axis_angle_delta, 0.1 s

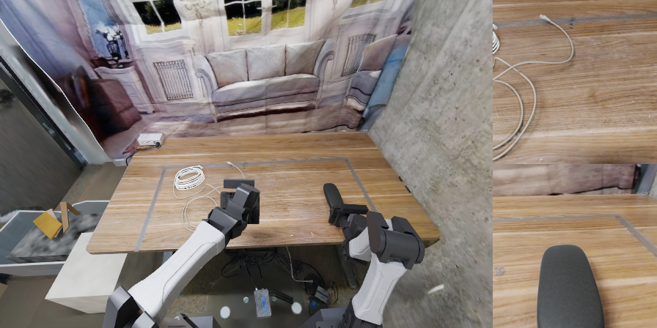R 425 -363 12, 97 -13 -20, -14 -99 -1, 54. L 328 71 194, 75 -7 -65, -9 -100 0, 74. Camera -60 62 841, 70 -2 -71, -5 -100 -2

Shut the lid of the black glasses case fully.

right position: 0.9 0.0 2.2; rotation: -0.38 -0.84 0.37 5.2; gripper: 4.3
left position: 0.0 0.0 0.0; gripper: 7.3
